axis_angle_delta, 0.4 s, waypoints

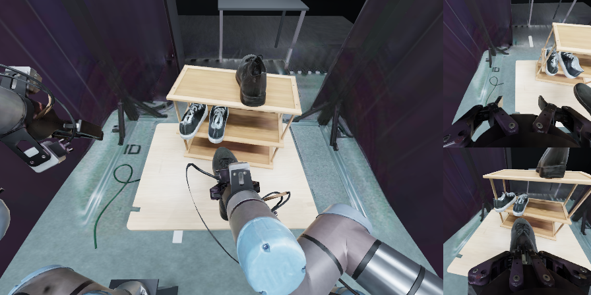R 308 -21 282, 69 11 -72, 15 -99 0, 9. L 376 361 409, 47 1 -88, -1 -100 -1, 85. Camera 81 10 746, 61 -1 -79, -1 -100 1

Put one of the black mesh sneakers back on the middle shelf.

right position: 3.0 -0.6 1.8; rotation: -0.02 -0.30 -0.95 19.4; gripper: 4.9
left position: 0.0 -0.1 0.0; rotation: 0.29 0.75 -0.60 0.2; gripper: 8.5
